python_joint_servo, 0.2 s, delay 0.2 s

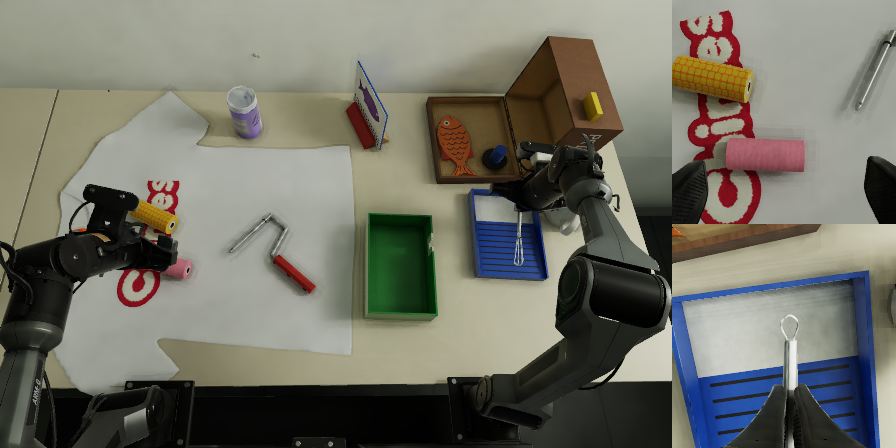R joints -16 104 -75 -1 52 -3, 374 -413 88, 16 -7 -98, -21 -98 4, 6. L joints 7 64 -46 -13 50 27, 263 296 188, 46 -10 -88, -22 -97 0, 88. Camera 2 -1 874, 39 -3 -92, -2 -100 3
right.servo_j([-0.272, 1.808, -1.304, -0.018, 0.902, -0.057])
right.gripper.move(0.006)
left.servo_j([0.131, 1.114, -0.811, -0.226, 0.878, 0.463])
left.gripper.move(0.088)

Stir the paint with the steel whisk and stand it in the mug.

right.servo_j([-0.230, 1.645, -1.074, -0.186, 0.504, 0.089])
right.gripper.move(0.000)
